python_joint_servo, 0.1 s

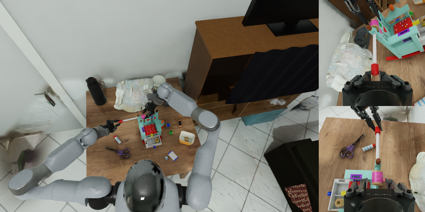R joints 35 77 -83 62 55 -15 -66, 541 71 232, -15 48 -86, 95 30 1, 44. L joints 20 2 34 -122 -27 16 20, 492 243 220, 66 -43 -62, -74 -23 -63, 20. Camera -81 -37 1403, 52 0 -86, 3 -100 2
right.servo_j([0.615, 1.340, -1.450, 1.085, 0.963, -0.255, -1.158])
right.gripper.move(0.044)
left.servo_j([0.344, 0.026, 0.599, -2.132, -0.465, 0.282, 0.342])
left.gripper.move(0.020)

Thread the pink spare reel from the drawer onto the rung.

right.servo_j([0.676, 1.242, -1.445, 1.219, 0.963, -0.302, -1.104])
left.gripper.move(0.000)
